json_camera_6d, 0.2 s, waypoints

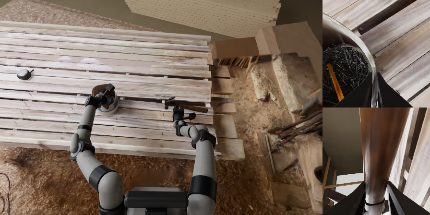R 106 -7 1298, -3 -71 70, -3 70 71, 28. L -319 -38 1270, 35 6 94, 78 53 -32, 6. Camera 1303, 2 -54 -84
{"right": {"position": [0.106, -0.007, 1.298], "rotation": [0.999, -0.001, 0.039, -0.027, 0.700, 0.714], "gripper": 0.028}, "left": {"position": [-0.319, -0.038, 1.270], "rotation": [0.518, -0.844, -0.139, 0.781, 0.533, -0.325], "gripper": 0.006}}

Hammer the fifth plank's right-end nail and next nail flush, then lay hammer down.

{"right": {"position": [0.107, -0.008, 1.297], "rotation": [0.999, 0.006, 0.040, -0.033, 0.704, 0.709], "gripper": 0.000}, "left": {"position": [-0.319, -0.038, 1.270], "rotation": [0.518, -0.844, -0.139, 0.781, 0.533, -0.325], "gripper": 0.000}}
